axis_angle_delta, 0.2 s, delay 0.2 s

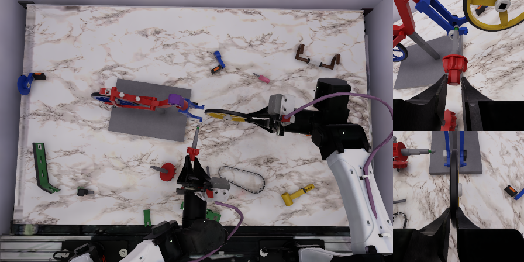R 393 -145 173, 17 93 -32, 98 -17 2, 10. L 282 3 146, 98 -7 -19, -14 -92 -36, 16. Camera 301 0 853, 8 -1 -100, 0 -100 1

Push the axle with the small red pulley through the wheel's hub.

right position: 0.0 0.0 0.0; rotation: 0.69 0.65 0.30 0.1; gripper: 0.0
left position: 0.1 1.5 -2.8; rotation: 0.92 0.15 0.37 6.8; gripper: 0.0
